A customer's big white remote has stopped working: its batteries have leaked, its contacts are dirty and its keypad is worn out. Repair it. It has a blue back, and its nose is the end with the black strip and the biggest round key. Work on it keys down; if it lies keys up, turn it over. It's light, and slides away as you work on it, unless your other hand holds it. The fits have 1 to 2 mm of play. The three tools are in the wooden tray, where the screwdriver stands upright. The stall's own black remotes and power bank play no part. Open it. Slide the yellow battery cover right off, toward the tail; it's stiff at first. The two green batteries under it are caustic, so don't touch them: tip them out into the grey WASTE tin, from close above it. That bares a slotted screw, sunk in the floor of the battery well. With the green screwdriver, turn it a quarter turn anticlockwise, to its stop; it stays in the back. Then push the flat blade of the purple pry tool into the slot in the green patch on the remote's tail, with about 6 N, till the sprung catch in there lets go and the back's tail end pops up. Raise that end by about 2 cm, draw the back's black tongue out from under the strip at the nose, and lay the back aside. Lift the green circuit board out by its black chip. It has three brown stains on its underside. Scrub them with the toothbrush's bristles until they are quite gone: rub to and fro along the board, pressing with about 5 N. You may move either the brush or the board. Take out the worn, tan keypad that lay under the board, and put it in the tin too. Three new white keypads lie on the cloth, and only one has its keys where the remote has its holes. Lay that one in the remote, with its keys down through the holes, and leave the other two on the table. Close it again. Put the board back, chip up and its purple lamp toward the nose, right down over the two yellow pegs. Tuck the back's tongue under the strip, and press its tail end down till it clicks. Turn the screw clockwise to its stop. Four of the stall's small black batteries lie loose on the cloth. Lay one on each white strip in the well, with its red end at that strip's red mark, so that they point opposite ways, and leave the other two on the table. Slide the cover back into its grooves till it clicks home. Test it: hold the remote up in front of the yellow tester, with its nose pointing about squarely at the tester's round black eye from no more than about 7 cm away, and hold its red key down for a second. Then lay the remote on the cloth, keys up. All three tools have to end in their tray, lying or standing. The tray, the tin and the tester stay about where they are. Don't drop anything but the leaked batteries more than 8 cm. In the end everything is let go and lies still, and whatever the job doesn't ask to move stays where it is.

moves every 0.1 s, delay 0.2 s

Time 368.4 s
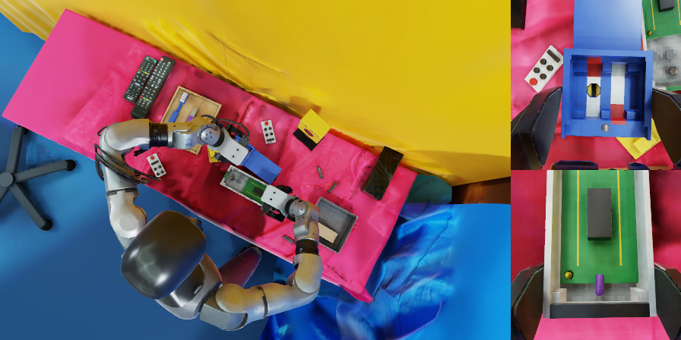C582 R510783267447580527548503588066e528721214 L488760297546588488443519420064e425702294

L497502483496496504490
L498502485497496504490
L499501489498498503490
L499502490498499502490
L499504491498499502490
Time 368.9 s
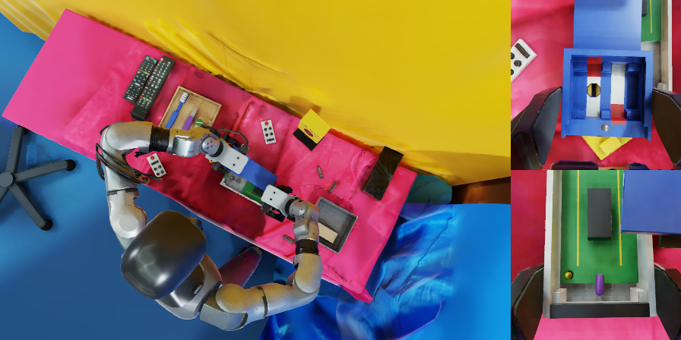C582 R510783267447580527548503588066e528721214 L486762290540591485448509415064e426702295

L499505490498498502490
L498507490498498503490
L498506491498499502490
L498506492498499502490
L498505492
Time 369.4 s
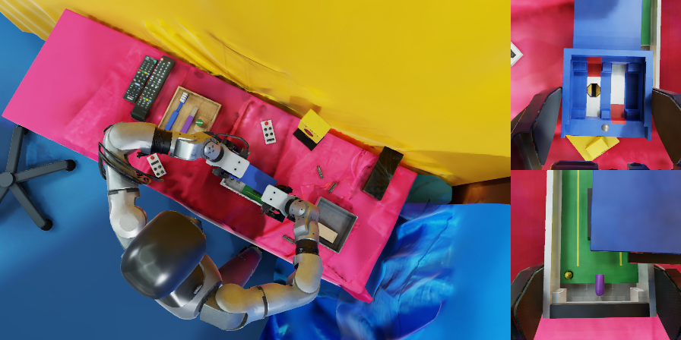C582 R510783267447580527548503588066e528721214 L486763287538591484450506414064e427702295

L499505492498499502490
L499505493
L499505493
L498504495499499502490
L498504493
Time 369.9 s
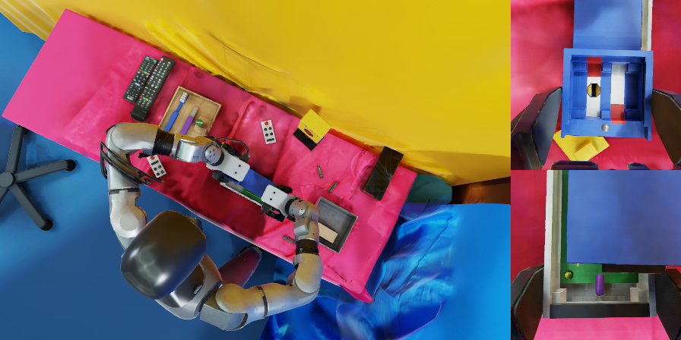C582 R510783267447580527548503588066e528721214 L485765285536592483452503413064e428703295

L498504493498499502490
L499504494
L499505493498500502490
L499504494
L499504494499500502490
